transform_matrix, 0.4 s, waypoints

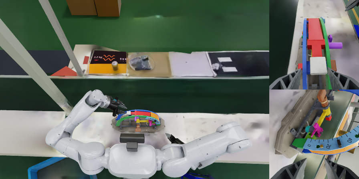R 203 -224 195, 70 51 -50, 28 45 85, 23. L 345 75 280, -1 -73 -68, -100 0 2, 35. Camera -124 -32 1317, 53 4 -85, 3 -100 -2
right matrix: -0.655 0.284 0.700 0.203 0.737 0.446 0.509 -0.224 -0.168 0.849 -0.501 0.195; gripper: 0.023
left matrix: 0.010 -1.000 -0.011 0.345 -0.682 0.001 -0.732 0.075 0.732 0.015 -0.681 0.280; gripper: 0.035

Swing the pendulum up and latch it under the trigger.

right matrix: -0.299 0.401 0.866 0.277 0.954 0.106 0.280 -0.106 0.021 0.910 -0.414 0.118; gripper: 0.024
left matrix: 0.011 -1.000 -0.012 0.345 -0.681 0.001 -0.732 0.075 0.732 0.016 -0.681 0.280
